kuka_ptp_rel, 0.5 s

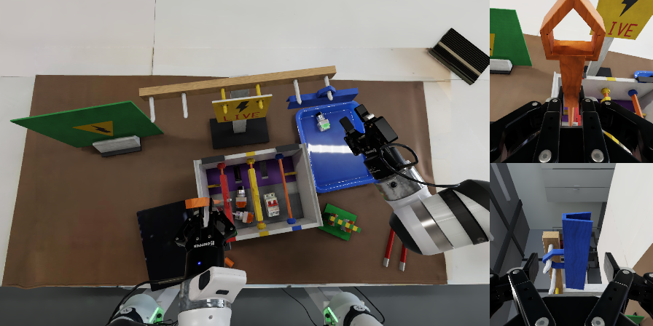R joints -7 -10 15 -131 142 140 -56, 651 -250 351, 86 52 0, 0 0 -100, 75. L joints 5 -44 -49 -142 13 150 -66, 432 96 329, 80 9 -59, 18 -98 9, 20. Camera 454 18 866, 15 -2 -99, 0 -100 2

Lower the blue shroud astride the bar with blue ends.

R: PTP_REL {A1 -0.06, A2 0.00, A3 0.03, A4 0.00, A5 0.00, A6 0.00, A7 0.00}
R: GRIP(75.6)
L: PTP_REL {A1 -1.71, A2 -0.84, A3 2.25, A4 -1.86, A5 0.35, A6 0.50, A7 0.70}
L: GRIP(0.3)
